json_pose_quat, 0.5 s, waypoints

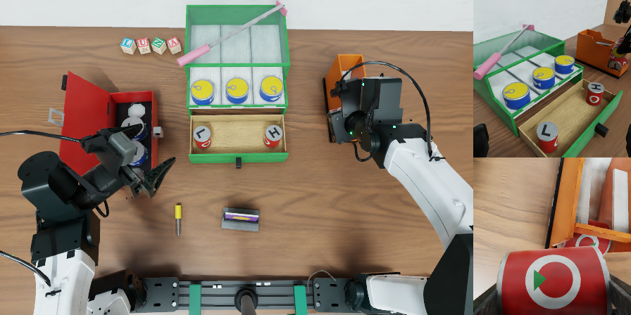R 400 -233 127, 58 -1 -81, 25 -95 19, 54. L 280 184 237, 70 -69 -20, -70 -71 0, 94. Camera 72 39 785, 32 -2 -95, 0 -100 3
{"right": {"position": [0.400, -0.233, 0.127], "rotation": [0.054, 0.940, 0.152, 0.301], "gripper": 0.054}, "left": {"position": [0.280, 0.184, 0.237], "rotation": [0.238, 0.718, -0.295, 0.584], "gripper": 0.094}}

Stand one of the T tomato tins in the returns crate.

{"right": {"position": [0.355, -0.147, 0.170], "rotation": [0.244, 0.762, 0.531, 0.279], "gripper": 0.013}, "left": {"position": [0.295, 0.157, 0.252], "rotation": [0.361, 0.791, -0.199, 0.451]}}
